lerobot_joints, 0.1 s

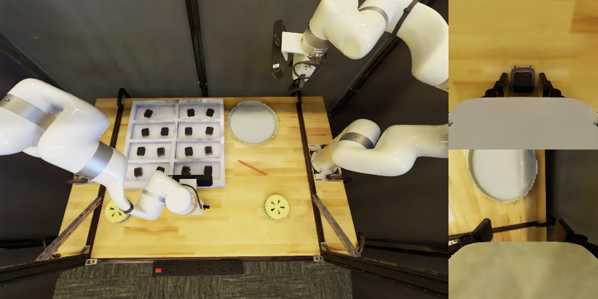R joints -40 -43 -42 -7 78 -32, 217 -324 323, 18 1 -98, 98 -11 18, 89. L joints -22 27 -64 1 37 -113, -205 56 18, -1 0 -100, 0 100 0, 46. Camera -284 -73 886, 37 0 -93, -1 -100 0
{"right_j1.pos": -39.9, "right_j2.pos": -43.3, "right_j3.pos": -42.2, "right_j4.pos": -6.5, "right_j5.pos": 77.7, "right_j6.pos": -31.7, "right_grip.pos": 100, "left_j1.pos": -21.8, "left_j2.pos": 26.6, "left_j3.pos": -64.1, "left_j4.pos": 0.8, "left_j5.pos": 36.7, "left_j6.pos": -113.2, "left_grip.pos": 51}

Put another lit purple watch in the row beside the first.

{"right_j1.pos": -39.9, "right_j2.pos": -43.3, "right_j3.pos": -42.2, "right_j4.pos": -6.5, "right_j5.pos": 77.7, "right_j6.pos": -31.7, "right_grip.pos": 100, "left_j1.pos": -21.8, "left_j2.pos": 25.4, "left_j3.pos": -64.1, "left_j4.pos": 0.8, "left_j5.pos": 37.8, "left_j6.pos": -113.2, "left_grip.pos": 50}
